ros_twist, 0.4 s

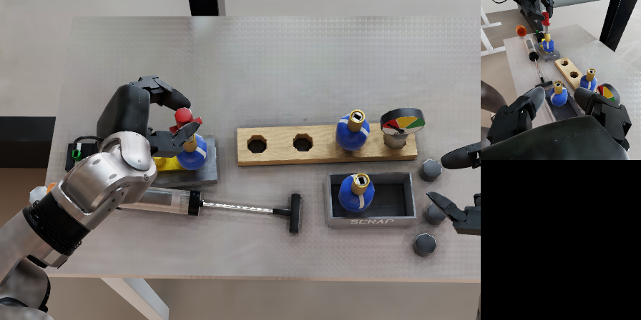R 270 -219 185, 39 82 -42, 90 -43 -1, 37, tips -13 59 130, -14 105 127, -47 42 59. L 364 94 162, 28 -72 -63, 93 38 -2, 22, tips 6 69 123, 7 98 130, 45 42 56. Camera 8 -4 865, 39 4 -92, 2 -100 -3

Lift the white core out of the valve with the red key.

right_twist: {linear: {x: 0.000, y: 0.000, z: 0.000}, angular: {x: 0.00, y: 0.00, z: 0.00}}
right_gripper: {position: 0.042}
right_thumb: {thumb_x: 0.000, thumb_y: 0.000, thumb_z: 0.000}
right_index: {index_x: 0.000, index_y: 0.000, index_z: 0.000}
right_middle: {middle_x: 0.000, middle_y: 0.000, middle_z: 0.000}
left_twist: {linear: {x: 0.000, y: -0.001, z: 0.001}, angular: {x: 0.00, y: 0.01, z: 0.00}}
left_gripper: {position: 0.040}
left_thumb: {thumb_x: 0.004, thumb_y: -0.014, thumb_z: 0.003}
left_index: {index_x: 0.003, index_y: 0.012, index_z: 0.004}
left_middle: {middle_x: 0.000, middle_y: 0.000, middle_z: 0.000}
